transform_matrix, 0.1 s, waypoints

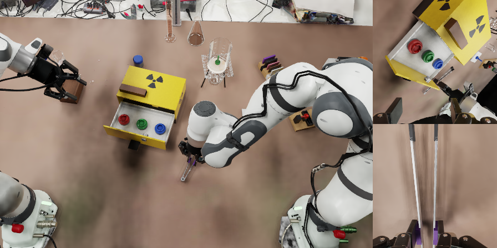R 202 -74 26, -17 7 -98, -44 -90 1, 29. L 371 341 272, -14 -75 -64, 54 -60 59, 65. Camera -198 -30 1184, 44 -1 -90, 2 -100 2
right matrix: 0.883 -0.438 -0.166 0.202 -0.432 -0.899 0.074 -0.074 -0.182 0.006 -0.983 0.026; gripper: 0.029
left matrix: 0.828 0.544 -0.138 0.371 0.269 -0.601 -0.753 0.341 -0.492 0.586 -0.644 0.272; gripper: 0.065

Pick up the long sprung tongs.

right matrix: 0.871 -0.454 -0.187 0.201 -0.444 -0.891 0.095 -0.070 -0.210 0.001 -0.978 0.015
left matrix: 0.826 0.547 -0.136 0.371 0.270 -0.596 -0.756 0.341 -0.495 0.587 -0.640 0.272; gripper: 0.064
